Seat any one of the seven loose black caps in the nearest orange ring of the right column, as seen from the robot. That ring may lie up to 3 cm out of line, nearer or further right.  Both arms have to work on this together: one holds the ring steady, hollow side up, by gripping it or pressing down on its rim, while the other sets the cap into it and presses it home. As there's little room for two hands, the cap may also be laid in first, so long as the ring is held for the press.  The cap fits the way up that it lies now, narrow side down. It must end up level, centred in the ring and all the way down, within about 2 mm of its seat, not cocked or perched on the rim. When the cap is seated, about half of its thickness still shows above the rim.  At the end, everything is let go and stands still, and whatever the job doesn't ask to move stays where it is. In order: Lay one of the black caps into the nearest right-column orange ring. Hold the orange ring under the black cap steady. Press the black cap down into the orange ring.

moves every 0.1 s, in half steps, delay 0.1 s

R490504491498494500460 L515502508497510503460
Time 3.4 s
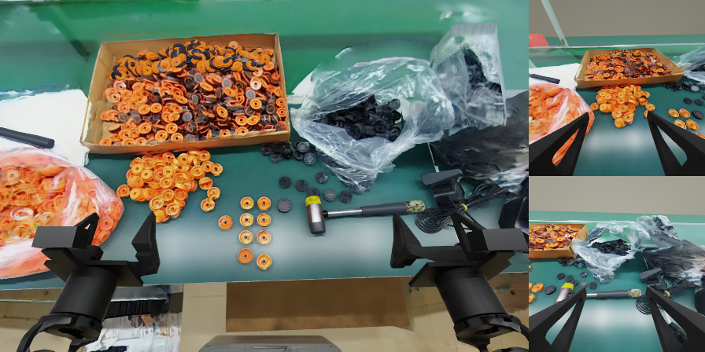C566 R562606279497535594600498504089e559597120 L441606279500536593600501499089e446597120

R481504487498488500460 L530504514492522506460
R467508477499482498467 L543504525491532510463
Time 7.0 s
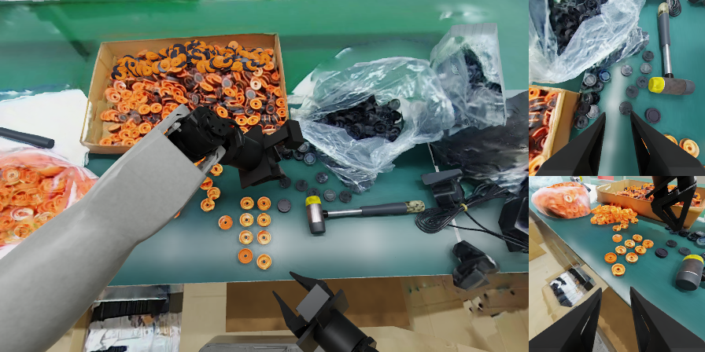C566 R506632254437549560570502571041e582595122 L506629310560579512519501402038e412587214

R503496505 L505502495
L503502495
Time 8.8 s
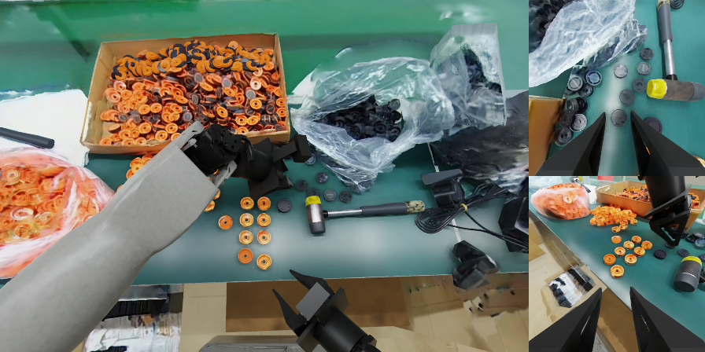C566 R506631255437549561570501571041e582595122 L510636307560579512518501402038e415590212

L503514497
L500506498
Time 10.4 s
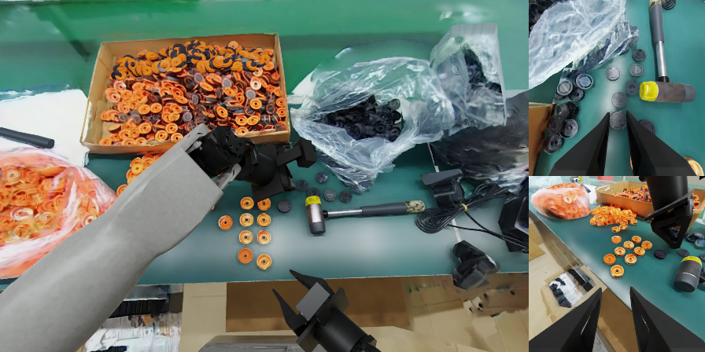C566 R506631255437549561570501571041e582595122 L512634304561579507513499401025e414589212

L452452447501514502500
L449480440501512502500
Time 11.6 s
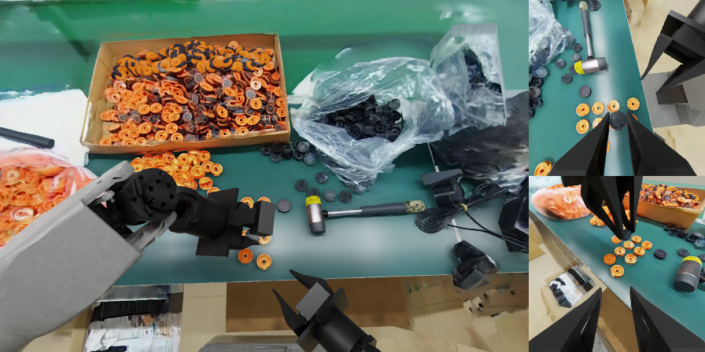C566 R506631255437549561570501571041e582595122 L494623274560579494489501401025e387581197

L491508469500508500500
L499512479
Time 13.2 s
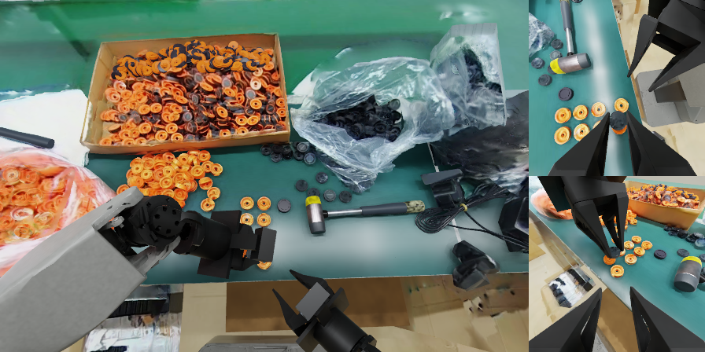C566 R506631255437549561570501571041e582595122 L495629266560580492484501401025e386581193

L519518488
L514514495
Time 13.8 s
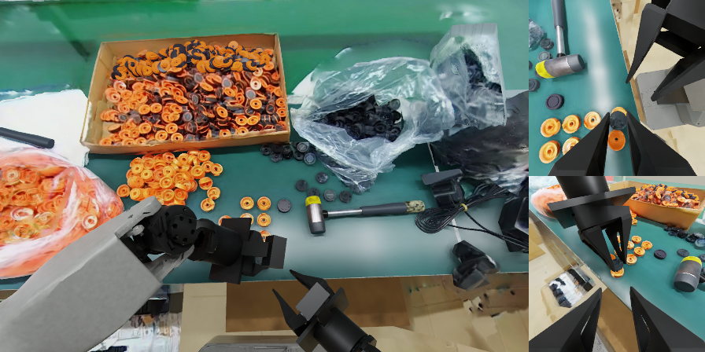C566 R506631255437549561570501571041e582595122 L498634265560580491484501401025e389584193

L507512496
L505506497
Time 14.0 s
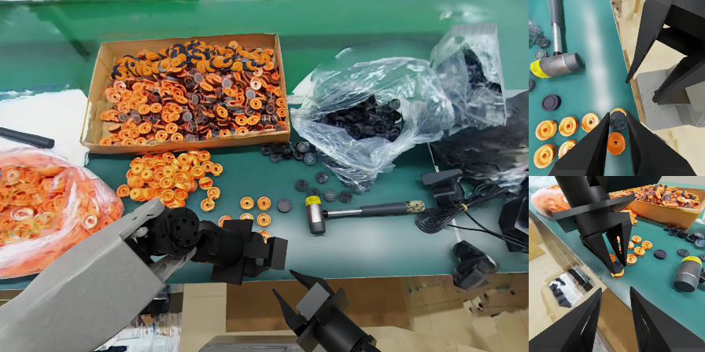C566 R506631255437549561570501571041e582595122 L499635264560580491484501401025e389584193

hold
hold
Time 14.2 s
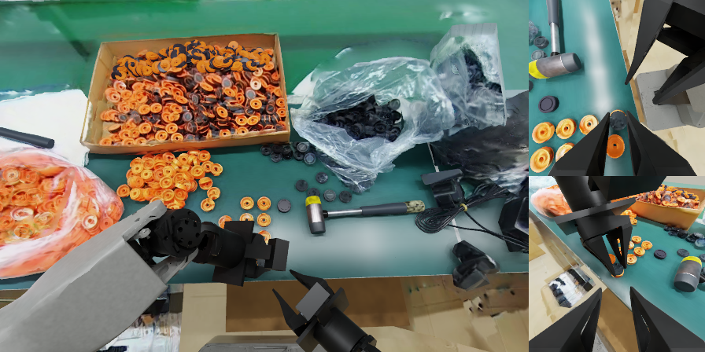C566 R506631255437549561570501571041e582595122 L499636264560580491484501401025e390584193

hold
L502500500500500500517
L500500500500500500517
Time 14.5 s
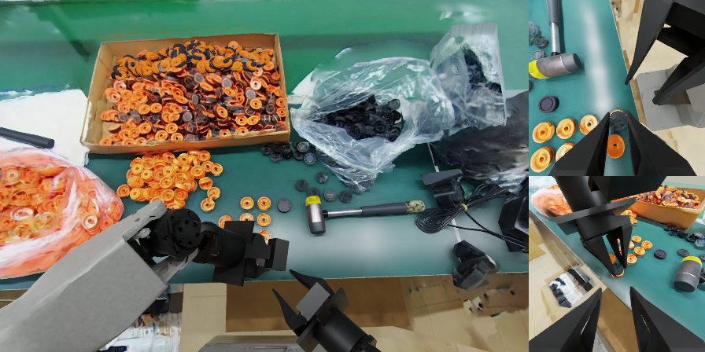C566 R506631255437549561570501571041e582595122 L499636264560580491484501401027e390584193

L500500500500500500512
hold
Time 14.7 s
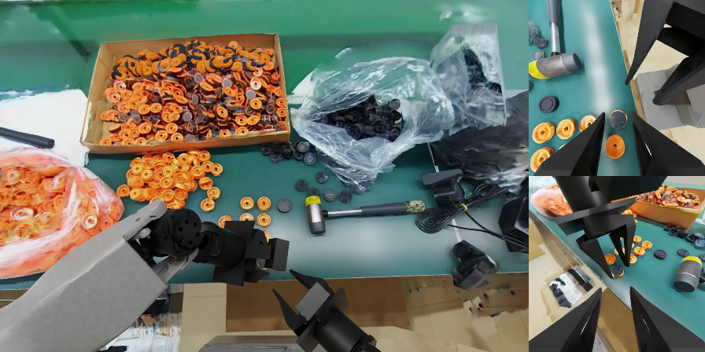C566 R506631255437549561570501571041e582595122 L499636264560580491484501401040e390584193

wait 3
R494504507 L500492502498508493500
R486506513 L499484504495514486500
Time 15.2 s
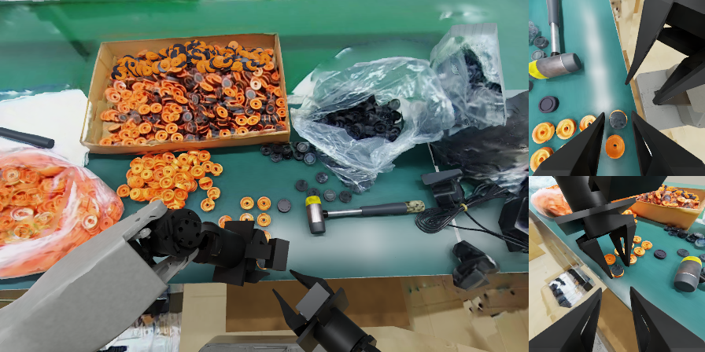C566 R506631255438549561570501571041e582595122 L500636264561579490483501402040e390584193

R480510524 L499480506492518483500
R472510528 L497476512492520482500
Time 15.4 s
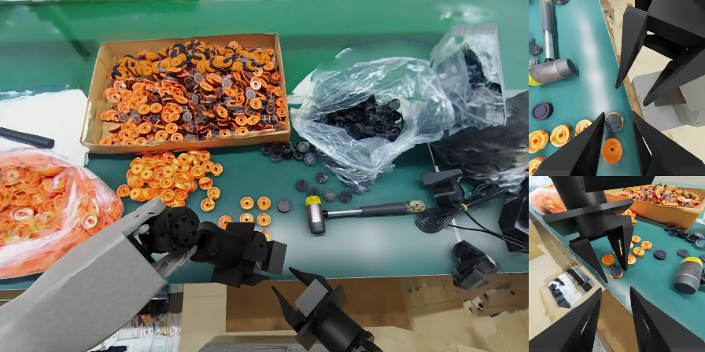C566 R505632257438549561570501571041e581596124 L500635262564575484476499403040e390584193

R472512528 L496474516493520480500
R477510527 L495480513494518482500
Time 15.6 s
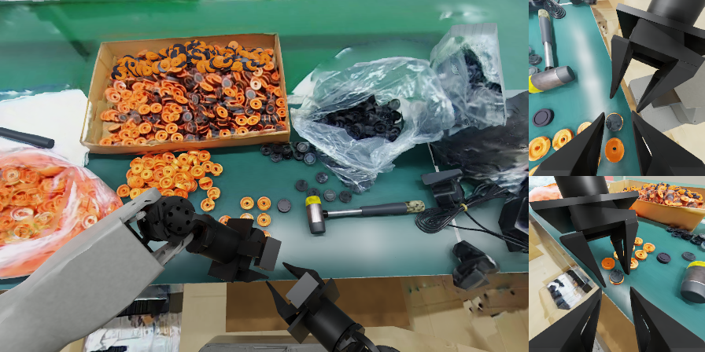C566 R503634259437549561570501571041e579597126 L500633262567570476469498405040e390584195

R482506520 L496486509495514486500
R486506515 L494488507495512488500
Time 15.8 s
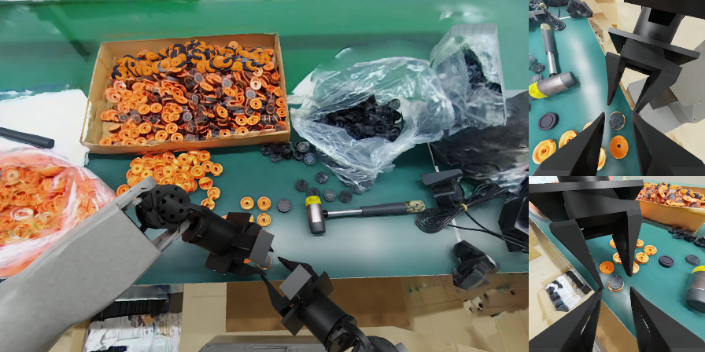C566 R501634261437549561570501571041e577599128 L499631263570565471463498407040e391584197

R488506514 L494490507497512489500
R487506511 L492490506497510489500
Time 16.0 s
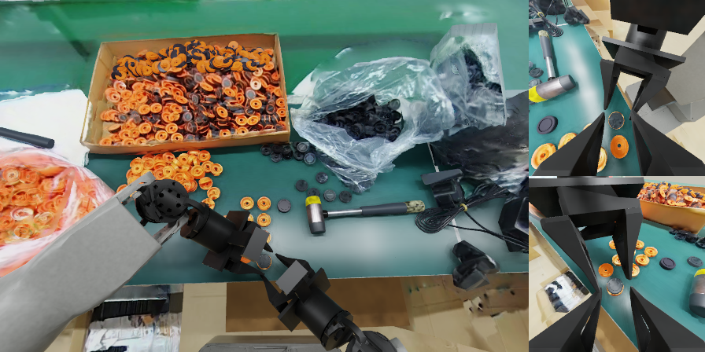C566 R500635263438549561570501571041e576599130 L498631263571562466458498409040e392584198

R487504511 L492490506496510491500
R487502511 L495496505495514486500
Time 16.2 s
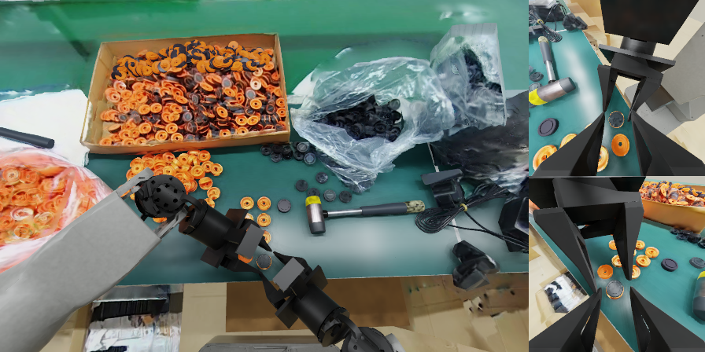C566 R499636264438549561570501571041e576600131 L498630263571560463456498410040e392584199

R489504512 L496500507494518482500
R492504508 L499502506495512486500
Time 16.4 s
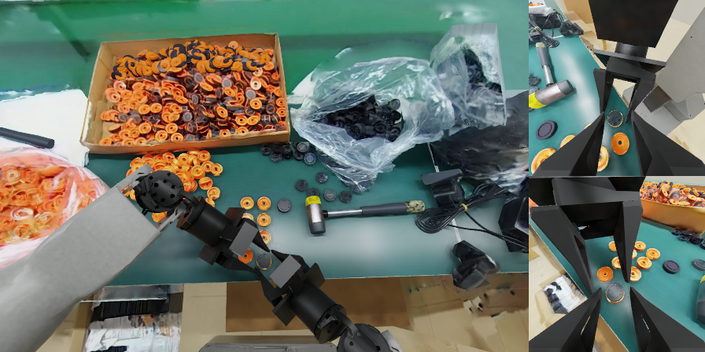C566 R498636265437549561570501571041e575600132 L497630263572554457449499414040e393584200

R495502505 L500500506497504495500
R496500501 L501496502
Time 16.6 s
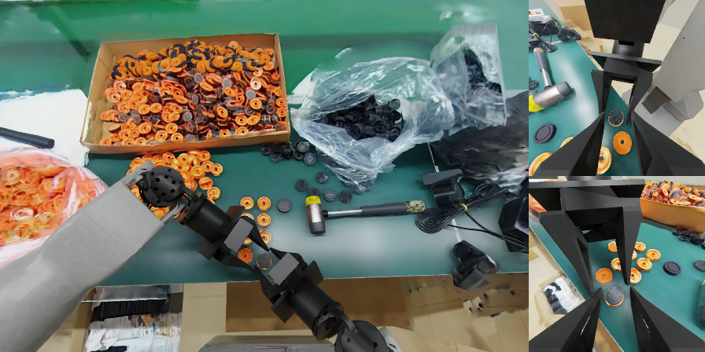C566 R497636265438549561570501571041e574601133 L497630264573551454447499415040e395585201

L501494502
L501496502
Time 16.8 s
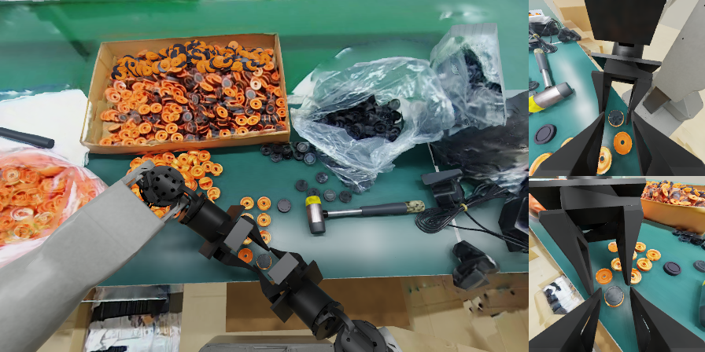C566 R497636266438549561570501571041e574601133 L497630264573551454447499416040e395585202

hold
hold
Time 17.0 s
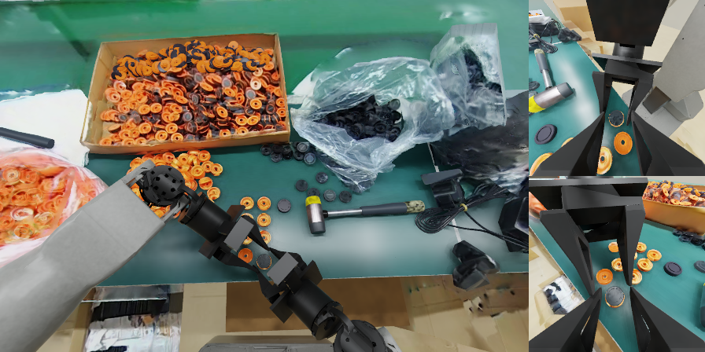C566 R497636265437549561570501571041e574601133 L497630264573551454446499416040e395585202

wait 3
R500504500
R500506500
R500504500
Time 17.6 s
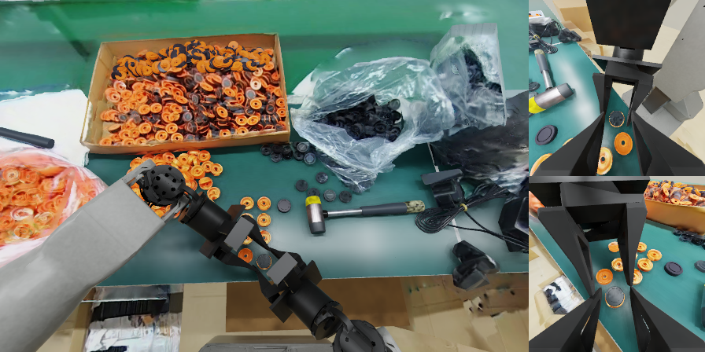C566 R497637266438549561570501571041e574601133 L497630264573551453446499416040e395585202

hold
hold
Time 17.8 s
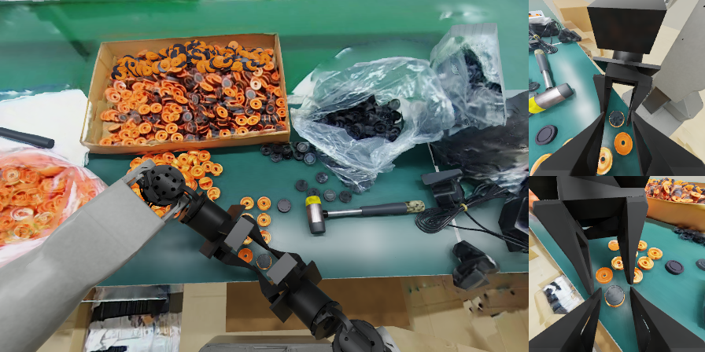C566 R497637265438549561570501571041e574601133 L497630264573551453446499416040e395585202

hold
R500500500500500500480 L500500500500500500460
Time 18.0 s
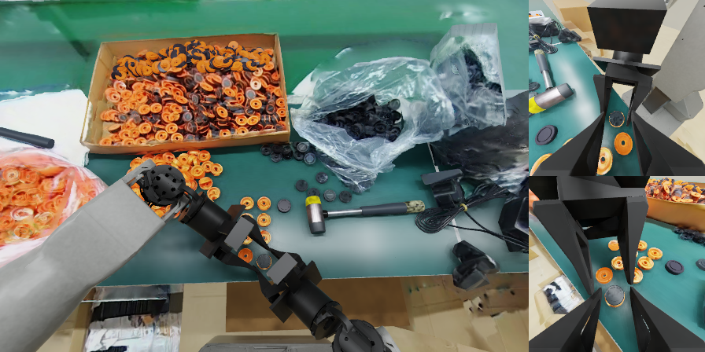C566 R497637265438549561570501571041e574601133 L497630264573551453446499416040e395585202

R500500500500500500480 L500500500500500500460
R500500500500500500490 L500500500500500500474
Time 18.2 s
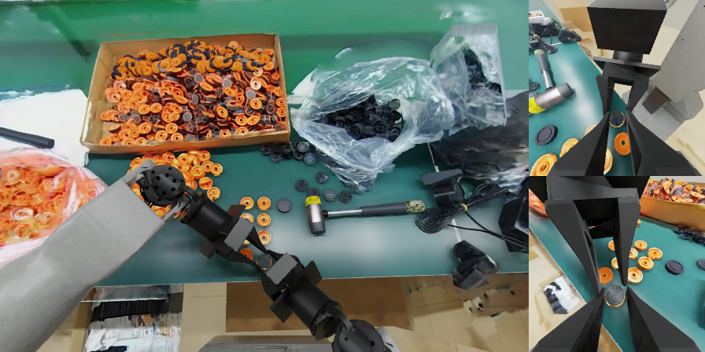C566 R497637265438549561570501571030e574601133 L497630264573551453446499416016e395585202

R500500500500500500495 L500500500500500500495
R500500500500500500495
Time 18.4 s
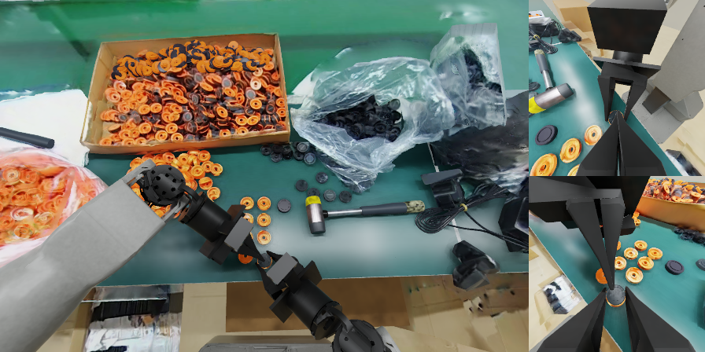C566 R497637265438549561570501571027e574601133 L497630264573551453446499416000e395585202

R500500502500500500495
R500500500500500500505
L507514496
L516528494
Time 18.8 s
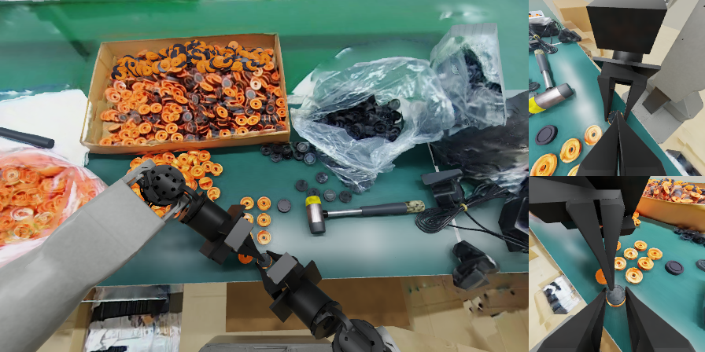C566 R497637266438549561570501571027e574601133 L497630264573550453446499416000e396585202

L514528495
L510524494
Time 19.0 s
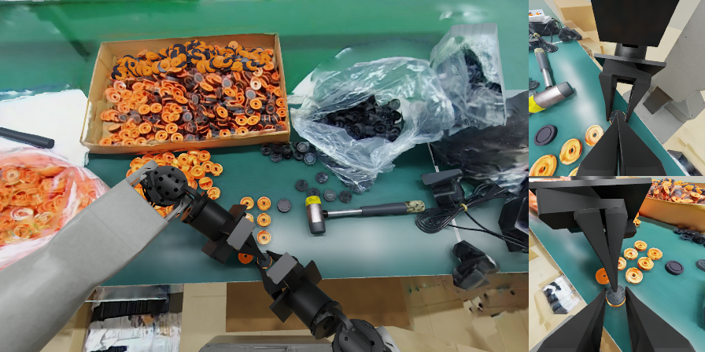C566 R497637266438549561570501571027e574601133 L498632264573551454447500416000e397585202

L503518497
L498520500e497496505
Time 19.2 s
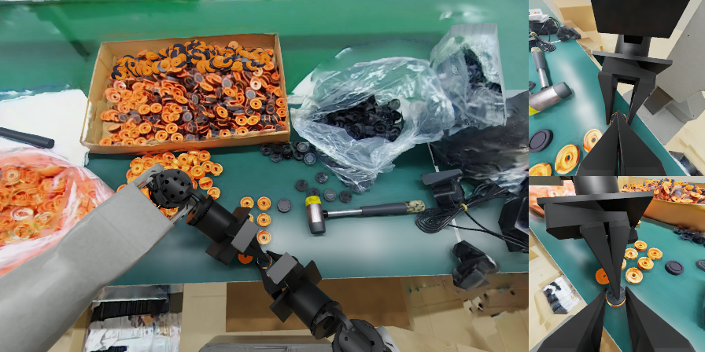C566 R497637266438549561570501571027e574601133 L499633264573550453446500416000e398586202

L499520498e495494505
L497520497
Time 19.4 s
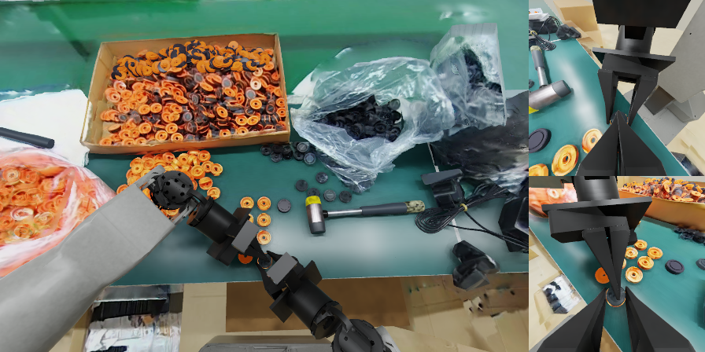C566 R497638266438549561571501571027e574601133 L500635264573550453446500416000e398586203

L496516501
L496518501
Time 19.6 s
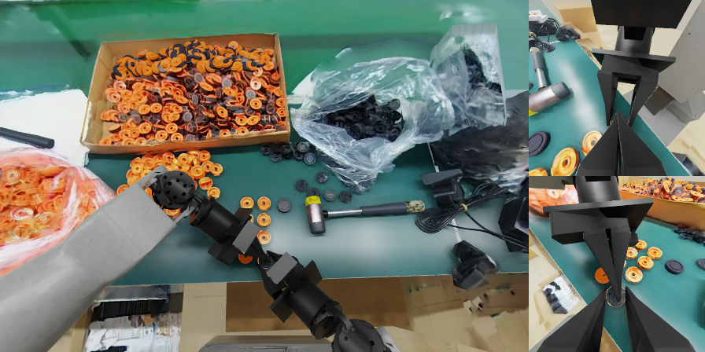C566 R497638266438549561571501571027e574601133 L500635264573549453446501416000e398585203

L494518500
L494518500
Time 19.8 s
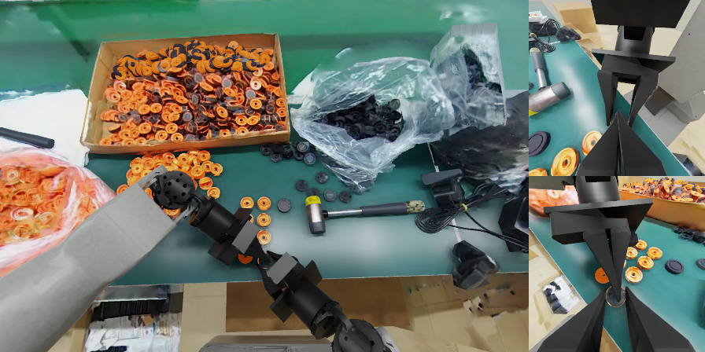C566 R497638266438549561571501571027e574601133 L500635264573549453446501416000e398586203

L494508500
L494502500
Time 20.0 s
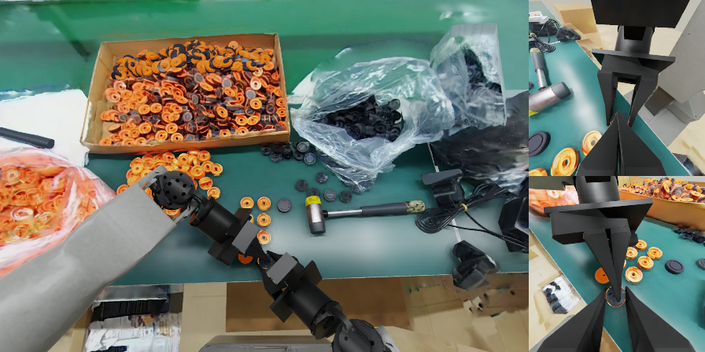C566 R497638266438549561571501571027e574601133 L500635264573549453446501416000e398586203

L496500501
L498494500
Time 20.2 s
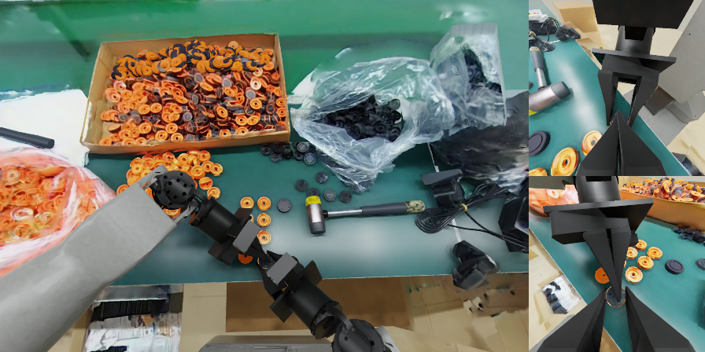C566 R497638266438549561571501571027e574601133 L500635264573549453446500416000e398585203

L498488500
L498484500
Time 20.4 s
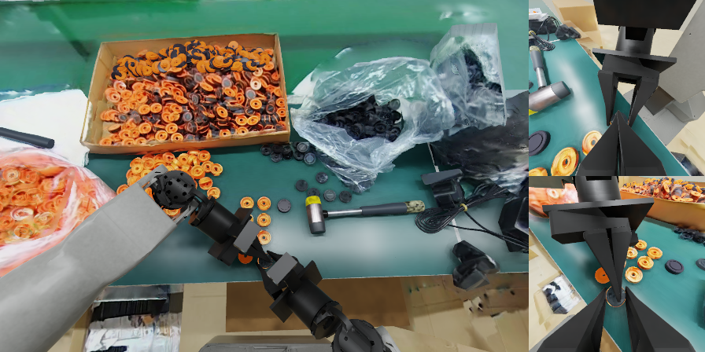C566 R497638266438549561571501571027e574601133 L500635264573550453446500416000e398585203

L499482498e484488506
L500486498e486488507
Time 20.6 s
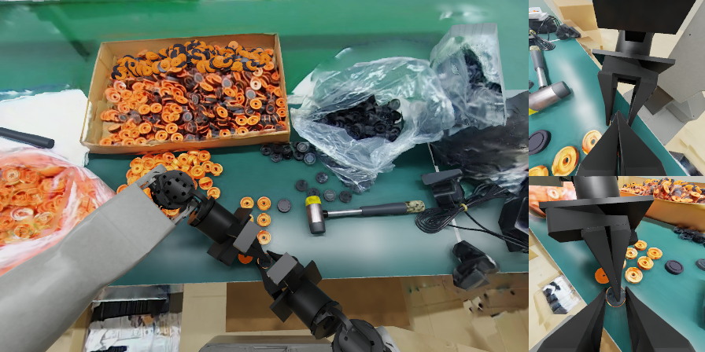C566 R497638266438549561571501571027e574601133 L500634264573550454447499416000e397585203

L498492500
L499492504
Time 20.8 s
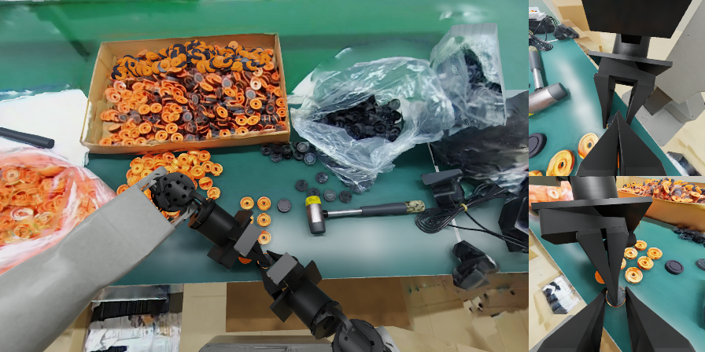C566 R497638266438549561571501571027e574601133 L500634262572550453446499416000e396584204

L500492502
L500492500
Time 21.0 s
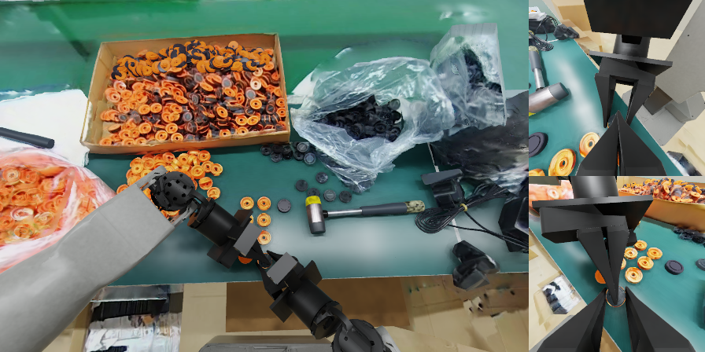C566 R497638266438549561571501571027e574601133 L500634263572550453446499416000e396584204

L500494500
L500494500
hold
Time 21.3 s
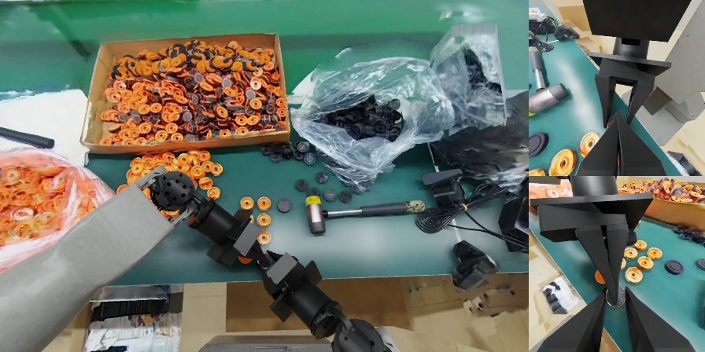C566 R497638266438549561571501571027e574601133 L500634263572550453446499416000e396584204

hold
hold
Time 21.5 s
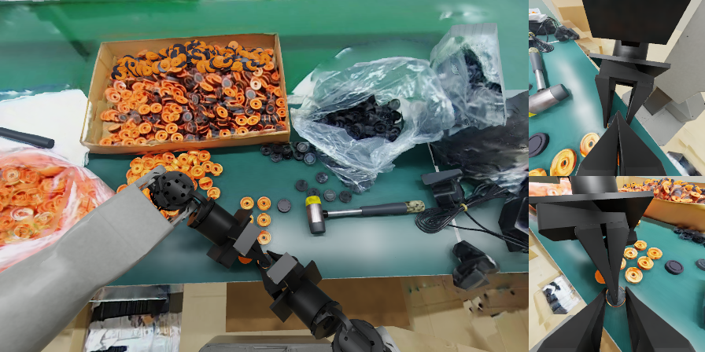C566 R497638266438549561571501571027e574601133 L500633263573550453446499416000e396584204

hold
hold
R500500500500500500515 L493488504
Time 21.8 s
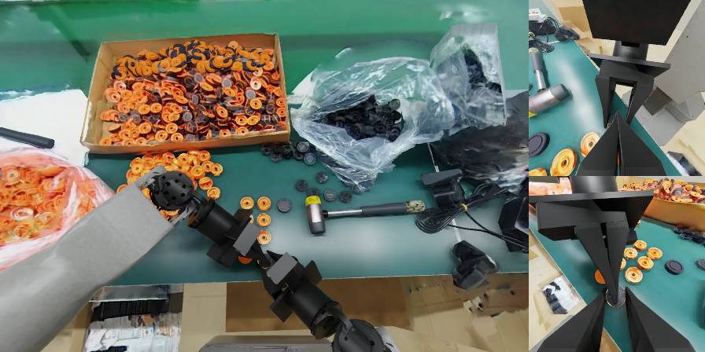C566 R497638266438549561571501571027e574601133 L500633263573550453446499416000e396584204

R500500500500500500515 L487476509
R511494488500500500511 L470468521
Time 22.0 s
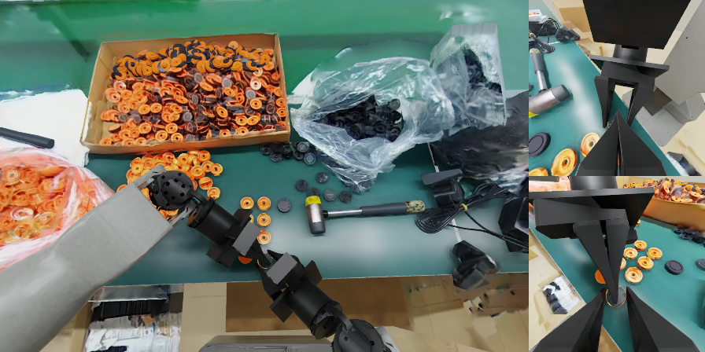C566 R497638266438549561571501571035e574601133 L499632263573550453446499416000e395583204

R522490477 L455468530
R534486463 L455480530
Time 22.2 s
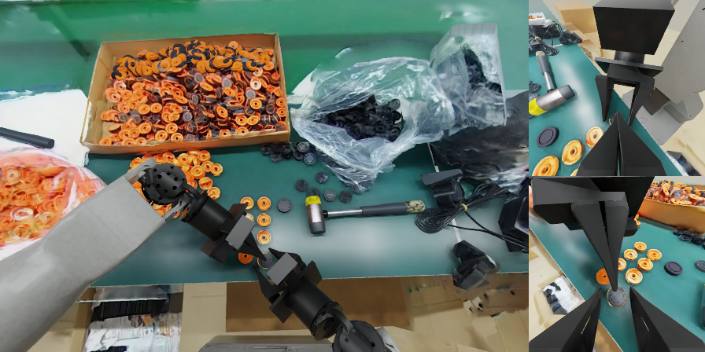C566 R497636265438548561571501571041e574600132 L497628265573550453446499416000e393582205

R543490461 L464492522
R537490466 L474498514
